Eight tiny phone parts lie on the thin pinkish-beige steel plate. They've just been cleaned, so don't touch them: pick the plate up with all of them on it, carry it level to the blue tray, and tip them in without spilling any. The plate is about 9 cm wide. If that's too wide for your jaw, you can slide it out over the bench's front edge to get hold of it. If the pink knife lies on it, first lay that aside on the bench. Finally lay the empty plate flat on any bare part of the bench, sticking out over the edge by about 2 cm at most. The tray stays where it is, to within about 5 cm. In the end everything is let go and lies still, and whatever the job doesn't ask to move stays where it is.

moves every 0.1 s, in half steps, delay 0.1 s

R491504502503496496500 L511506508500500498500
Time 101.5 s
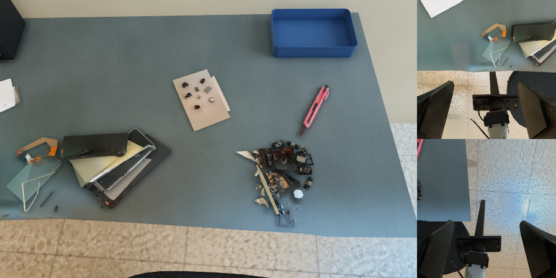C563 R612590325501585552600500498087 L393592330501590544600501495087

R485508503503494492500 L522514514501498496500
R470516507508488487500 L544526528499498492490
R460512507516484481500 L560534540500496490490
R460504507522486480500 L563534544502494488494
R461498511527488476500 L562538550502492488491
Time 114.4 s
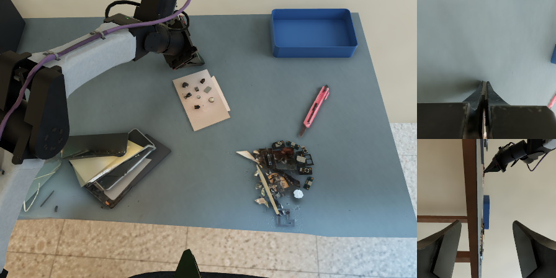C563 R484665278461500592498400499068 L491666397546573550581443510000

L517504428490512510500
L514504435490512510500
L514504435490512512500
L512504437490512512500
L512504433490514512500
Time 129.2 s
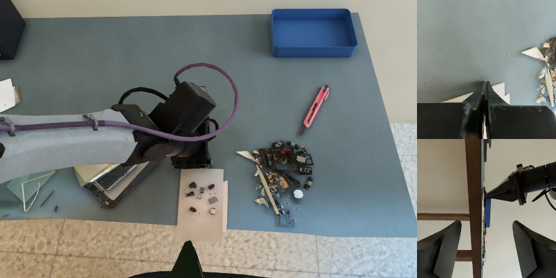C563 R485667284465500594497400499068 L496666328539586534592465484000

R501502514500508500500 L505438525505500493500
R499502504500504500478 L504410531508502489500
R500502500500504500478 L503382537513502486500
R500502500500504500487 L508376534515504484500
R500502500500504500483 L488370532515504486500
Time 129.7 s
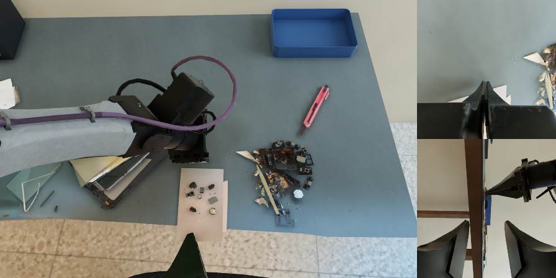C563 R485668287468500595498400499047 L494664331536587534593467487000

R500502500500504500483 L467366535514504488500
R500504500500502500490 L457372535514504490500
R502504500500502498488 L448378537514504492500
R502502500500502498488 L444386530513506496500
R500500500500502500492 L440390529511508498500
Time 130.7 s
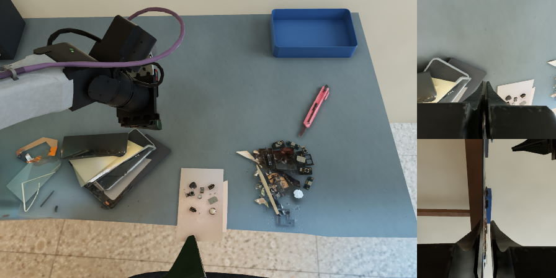C563 R485668286469500595498400499006 L469650343526590535597476491000

L431394524512508500500
R498496500 L429394523512508502500
R498490502500500502500 L431394520512510502500
R498488502 L438396517514510501500
R496486499 L451406509513510498500
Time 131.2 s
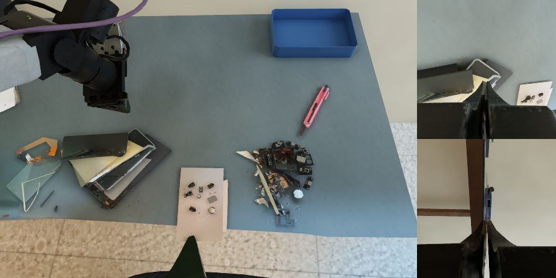C563 R485668286469500595497400499002 L454643350519592534598483492000

R494472499499500508498 L473416501513510496500
R492460501498500510498 L494420497514510492500
R490454500498500512498 L505424497516510491500
R490446500498500512498 L506424499516508491500
R490440500497500514498 L506424499516506489500
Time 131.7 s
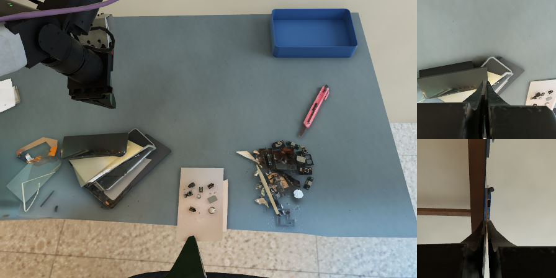C563 R485668286469500595495400498002 L449642350516593532599486491000

R490434500497500514498 L508424501516506489500
R492430501497500516498 L508430501516506491500
R494432501497500516498 L504446501514504492500
R496436499497500514498 L502470498509502496500
R498442500497500514498 L500492498
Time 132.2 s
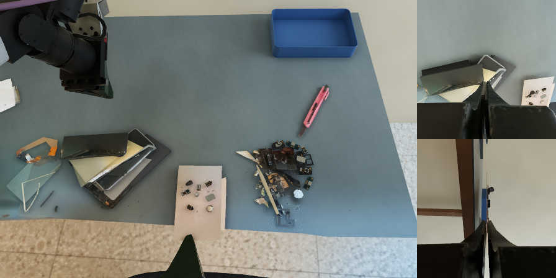C563 R484664286469500595496400498002 L450632350521590538598482487000

R498450500498500512498 L500504498
R498454502498500512498 L500508500
R498456502498500512498 L498508500
R498456500497500514498 L500508500
R498454500497500514498 L498508500
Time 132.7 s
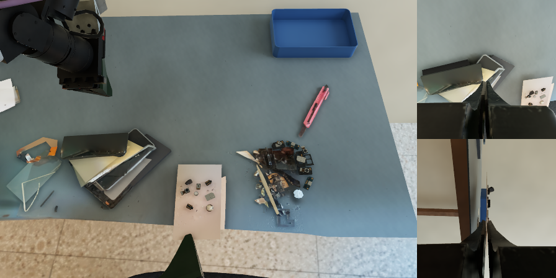C563 R484663286469500595495400498002 L450631350522590539597482487000

R498458500497500514498 L500508500
R498468502498500512498 L500508500
R500488500 L500506500
L500506500
R502508500
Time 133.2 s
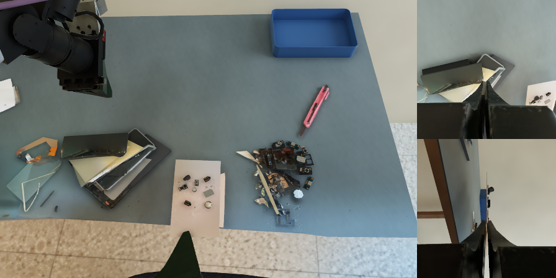C563 R484657286469499595502400500002 L450632350522590538598482487000

R500506500
R500504500 L501498504
R500504500 L501498504
R500504500
R500504500
R500504500
R500504500
R500504500
R500504500
R500504500
R500504500
R500504500
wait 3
R503502505
R505500507
R511496516
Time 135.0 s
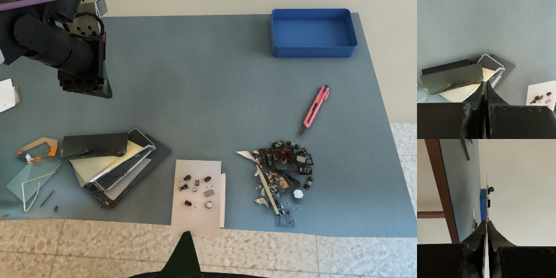C563 R484657287470499595502400500002 L450632350522590538598482487000

R518490522
R524478533
R525462539499498504498
R525440549498498510498
R526426558499496514498
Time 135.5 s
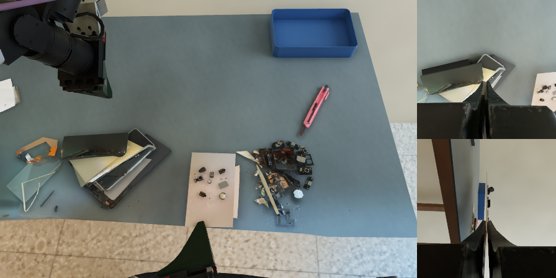C563 R491659293473500596494400499002 L450632350522590538598482487000

R527424562499496514498
R531428563500494512498
R520440546500492510498
R518440544501492508498
R520438548501490508498
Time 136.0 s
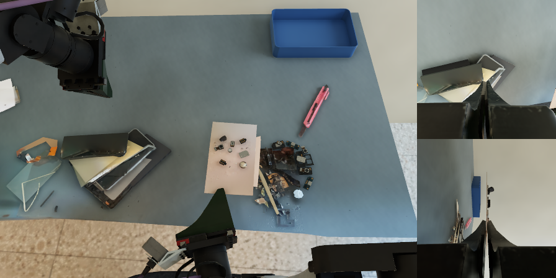C563 R500651305477501597497400500002 L450632350522590539597482487000

R517444542501492508498
R521440549501492508498
R523442553501492508498
R521448542501490506498
R523450549501492506498
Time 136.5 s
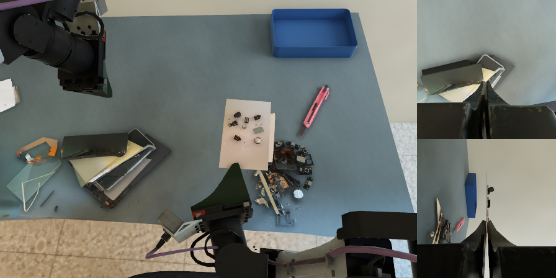C563 R508645316478501598497400500002 L450632350522590539597482487000

R525454553501492506498
R518460544501490504498
R523462549501492504498
R527464554501490504498
R520466544501490504498
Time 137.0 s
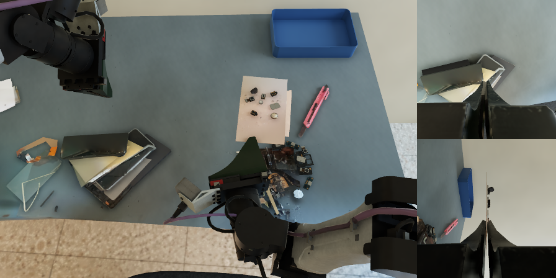C563 R515641326480501598497400501002 L450632350522590539597482487000

R525468551501492504498
R525470553503490505498
R520474544501490504498
R525472551503492507498
R526468556505490507498
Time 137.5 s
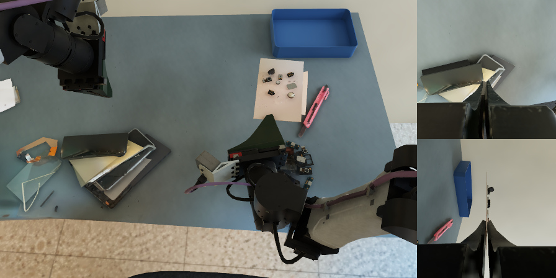C563 R524641338482503598495400502002 L450632350522590539597482487000

R520468546505490507498
R525466551505490507498
R525462553506490509498
R516460544506490509498
R523462549506490509498
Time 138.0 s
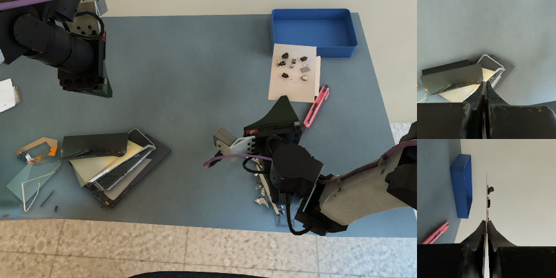C563 R533642350484505599494400504002 L450632350522590539597482487000

R523462553507490507498
R513462539507488507498
R517462542507490507498
R509462538509488508498
R504462531509490508498
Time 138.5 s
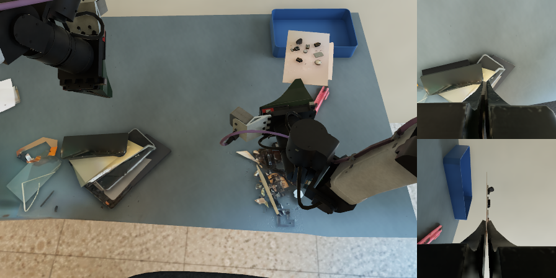C563 R541642359485506599495400505002 L450632350522590539597482487000

R506462532509492506498
R499462528509490506498
R497464530509490506498
R495464526509490506498
R492466523509490506498
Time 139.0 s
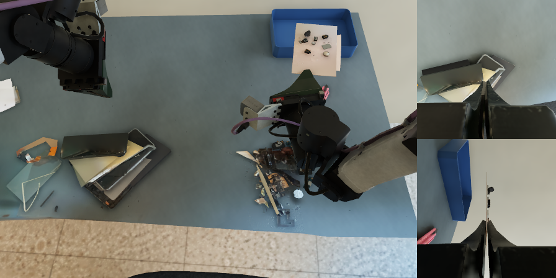C563 R546643365485506599496400505002 L450632350522590539597482487000

R488468520509490506498
R488470520509492506498
R488472520509492504498
R490476521508492503498
R490480519508492503498
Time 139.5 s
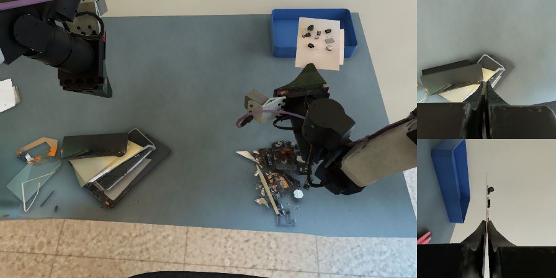C563 R548642368485505599497400505002 L450632350522590539597482487000

R487480514508492503498
R482482509508492501498
R480482507508492501498
R480482507508492501498
R483482505506494503498
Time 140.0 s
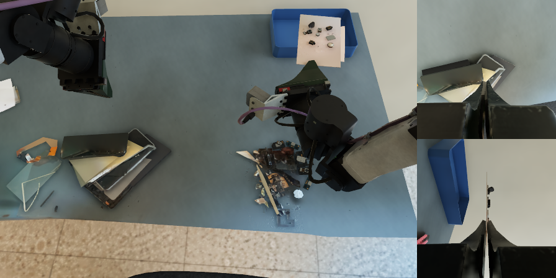C563 R548641370483504599497400504002 L450632350522590539597482487000

R489486502506496503498
R494490501
R496494499
hold
hold
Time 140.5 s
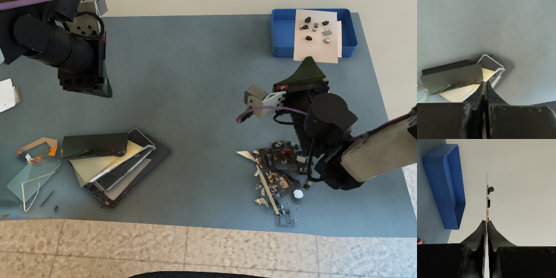C563 R546639370482502598498400501002 L450632350522590539597482487000

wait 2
R500508500494500501498
R500514500487500502498
R500528502475500503498
R500538502465500504498
R502528502460500507498
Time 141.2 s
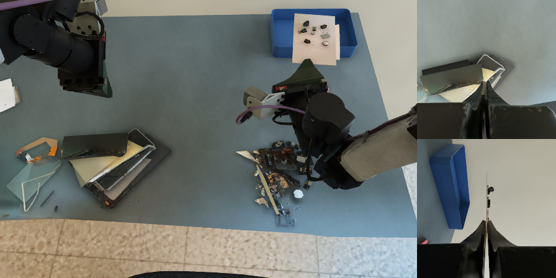C563 R546643370481507598497400507002 L450632350522590539597482487000

R506508503462502509498
R507486505465502512498
R513478508466504510498
R515480507464504508498
R518480503464504506498
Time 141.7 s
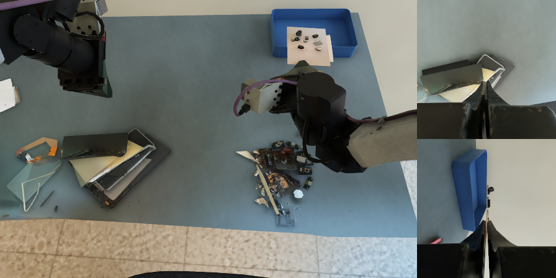C563 R544644372480526595500404526002 L450632350522590539597482487000

R518480501462504505498
R520478500462504505498
R522472502460504505498
R522468500460504505498
R524466500458504505498
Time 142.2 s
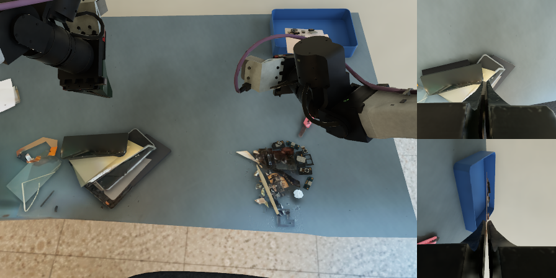C563 R544639376479544587503411546002 L450632350522590539597482487000

R525466498458504505498
R527468499455504504498
R529472499453506503498
R529482499447504502498
R529504497441504499498
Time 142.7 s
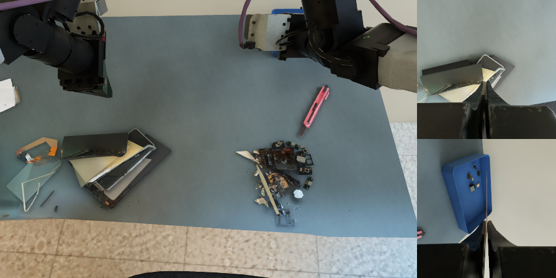C563 R544627383476555580508419558002 L450632350522590539597482487000

R530540481446504496498
R529558463457504492498
R527560454465504491498
R521546463475504493498
R517536473481504494498
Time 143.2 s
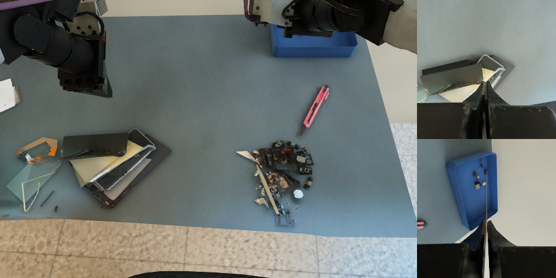C563 R546626384475568569509431572002 L450632350522590539597482487000

R517528477484506497498
R515524483488504498498
R512516488492504499498
R509512494494502497498
R509508496
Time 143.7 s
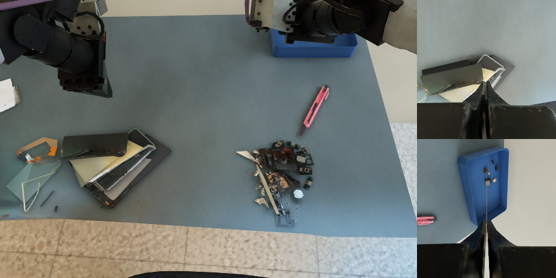C563 R547628381477572565509435575002 L450632350522590539597482487000

R506506499
R504504501
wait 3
R502472498506500503498
R503440496513500506498
R505418495521500508498
R506398491531500510498
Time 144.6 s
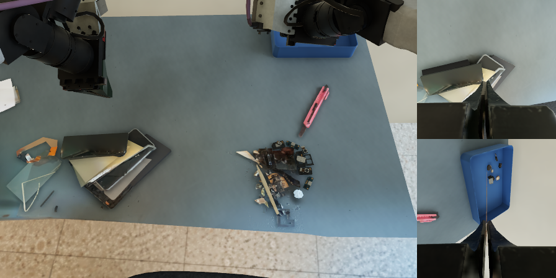C563 R548629380478574564509436576002 L450632350522590539597482487000

R499388492545498508498
R492382497560498505498
R475404483560498503498
R453426467559496501498
R449432466552496504498
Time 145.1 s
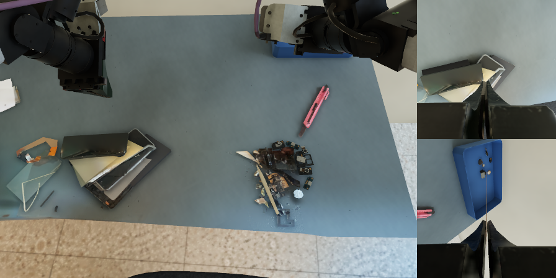C563 R548627374478563575507425565002 L450632350522590539597482487000

R450432462550498505498
R454426463549502509498
R454428453549502509498
R463424467543502510498
R462428464541502510498
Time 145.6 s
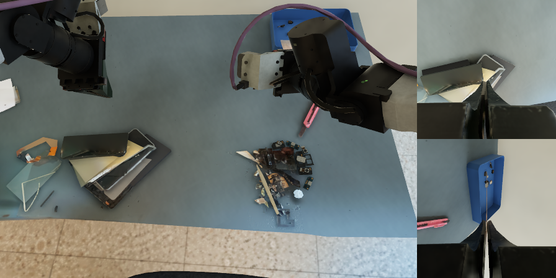C563 R538633362475553581501416555002 L450632350522590539597482487000

R463432461541504510498
R459444448541504510498
R465440457535504510498
R463440459536504513498
R463444457536504513498
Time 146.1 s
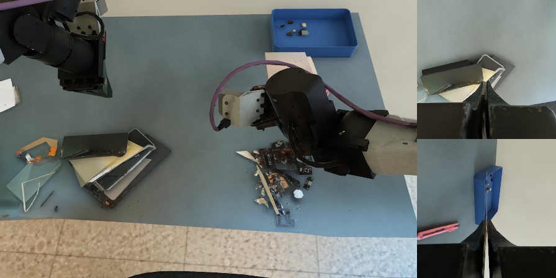C563 R531635353473544586498411546002 L450632350522590539597482487000

R462460444535504509498
R468462455529504507498
R464470455529504507498
R466484453527506507498
R464498442528506505498
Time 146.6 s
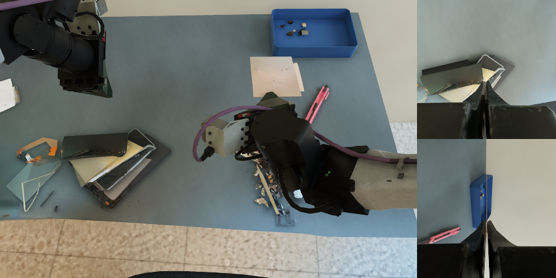C563 R523635343471531590499405533002 L450632350522590539597482487000

R470492454524506504498
R466486451523506506498
R467484449523508508498
R463492438525508507498
R471490450521506506498
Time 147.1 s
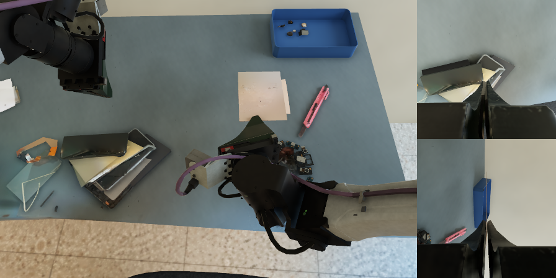C563 R516640333470524592497403525002 L450632350522590539597482487000

R469490447519506506498
R469486447521506508498
R463494438521508508498
R465488449517506507498
R461482446516506511498
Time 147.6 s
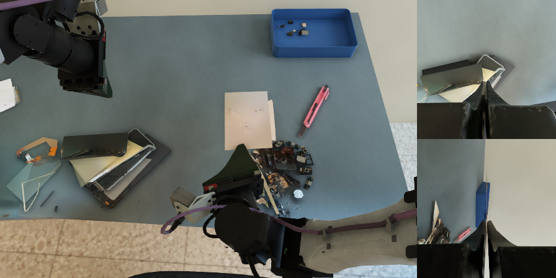C563 R509647322468518593493402517002 L450632350522590539597482487000

R459480446518506513498
R453492436518506512498
R465492447515506509498
R466492443513506508498
R464490442512508510498
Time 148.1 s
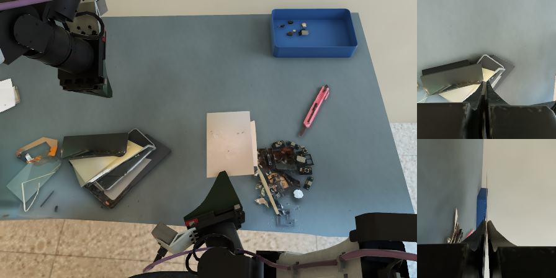C563 R500651310466510593493401509002 L450632350522590539597482487000

R455500433513508508498
R467500445511506506498
R469502439509504504498
R467500439509506506498
R458506429509506508498
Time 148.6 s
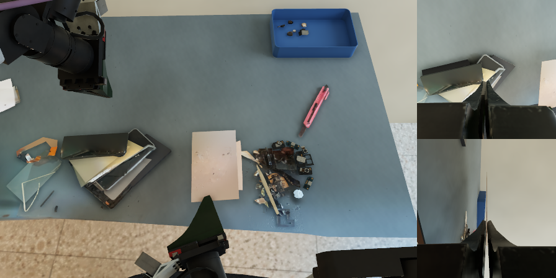C563 R493655301466505594495400504002 L450632350522590539597482487000

R470504442507506505498
R477514449506506503498
R483518462504508503498
R482522466503506505498
R492524476502506502498
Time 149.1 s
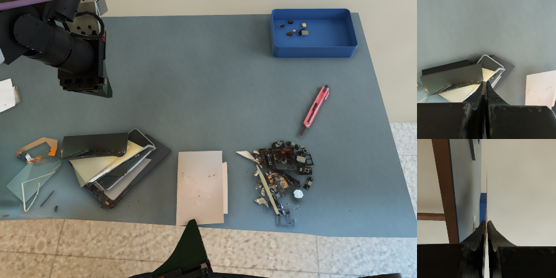C563 R486661292466501594496400500002 L450632350522590539597482487000

R499520486502506502498
R500514488501504504498
R498510489501504504498
R498510489
R496502489
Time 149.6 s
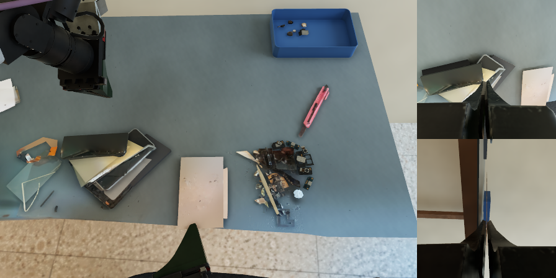C563 R486667292467501595495400500002 L450632350522590539597482487000

R498502491
R499504494
R499510496501504504498
R499510496
R497510493
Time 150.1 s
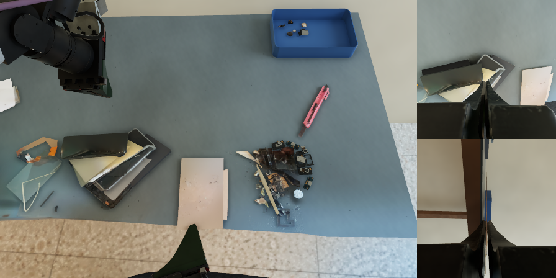C563 R486667292469500595498400499002 L450632350522590539597482487000

R498510491
R498510489
R498510491
R498510491
R499510494
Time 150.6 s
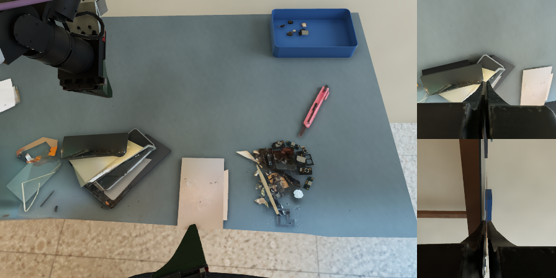C563 R486667292470499595499400499002 L450632350522590539597482487000

R501510494
R500508498
R501508496
R500508498499500496528
R500508498499500496528
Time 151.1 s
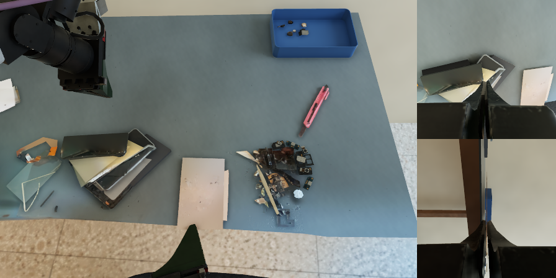C563 R486667292471499596499400499006 L450632350522590539597482487000

R502512498498498498523
R502530498499494492505
R502532498499494492500
R502532498499494492500
R502532498499494492500
R498532477499490492522
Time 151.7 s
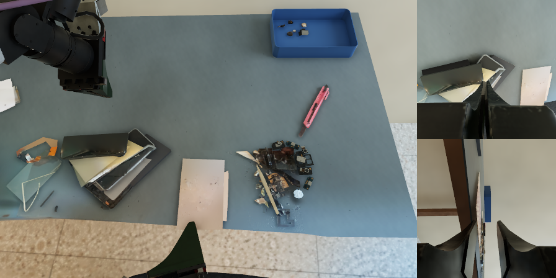C563 R486664292473499596501400499027 L450632350522590539597482487000

R494530458499484492522
R489528437499478492535
R490530425500474490523
R488502443499480494512
R480458441500482502520
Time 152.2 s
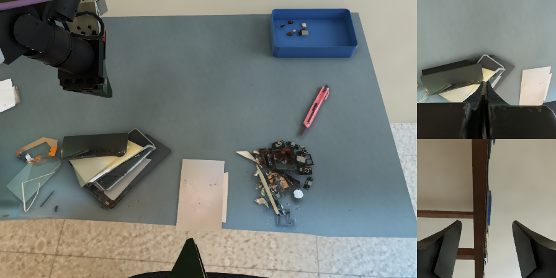C563 R485669282465500594495400498068 L450632350522590539597482487000

R478432433499480504519
R481432448499484506512
R480430466499488508500
R481432484498494510500
R485438495499496508500
